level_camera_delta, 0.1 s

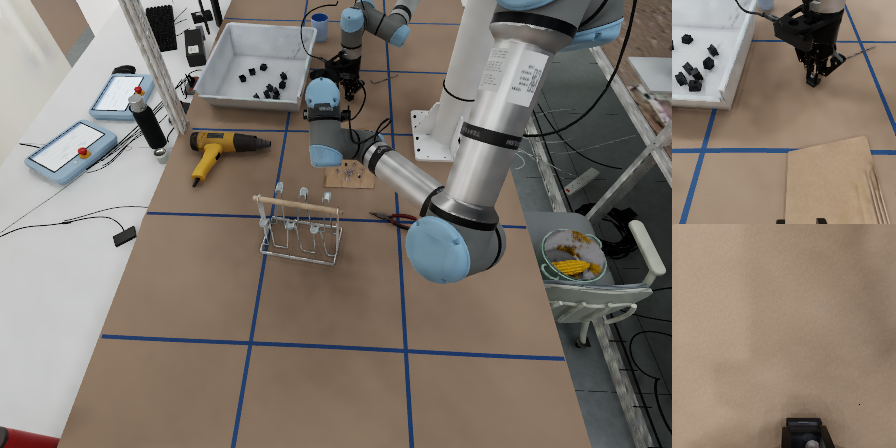R 55 977 1312, 0 100 1, -68 -1 73, 23. L -23 778 925, 2 77 64, 100 0 -4, 24. Camera 1000, 0 82 57, 100 0 0

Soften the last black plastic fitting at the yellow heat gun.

R499487500500501501477 L500500500500500500499
